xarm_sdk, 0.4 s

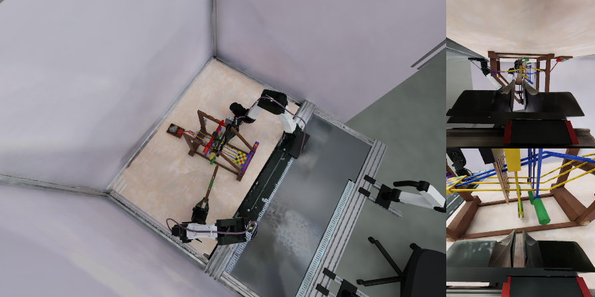R 334 -82 29, -1 100 -8, 99 0 -12, 15. L 230 306 114, 18 -69 -70, 97 25 1, 16. Camera 128 300 1298, 15 -24 -96, -84 -54 1
right.set_servo_cartesian([333.6, -81.6, 29.4, -123.6, -81.5, 34.1])
right.set_gripper_position(143)
left.set_servo_cartesian([230.2, 306.1, 113.9, 178.9, 45.2, 103.5])
left.set_gripper_position(151)

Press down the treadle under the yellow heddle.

right.set_servo_cartesian([328.8, -124.2, 58.4, -111.0, -64.7, 16.3])
right.set_gripper_position(147)
left.set_gripper_position(0)
